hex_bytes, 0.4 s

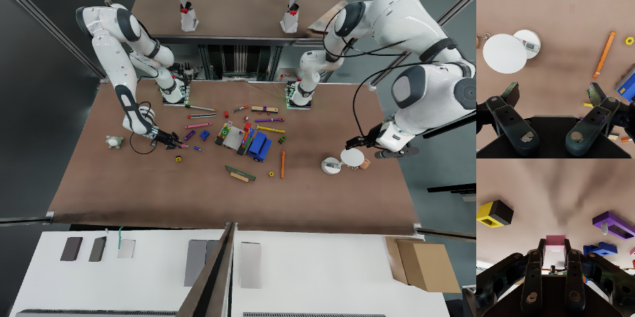R -407 995 431, 68 72 -13, 13 6 99, 27. L 526 617 259, 3 100 4, -99 4 -10, 84. Camera 1053, 0 95 31, 100 0 0

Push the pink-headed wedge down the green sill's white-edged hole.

58587D78E882A7A56EFED800800800800800800000
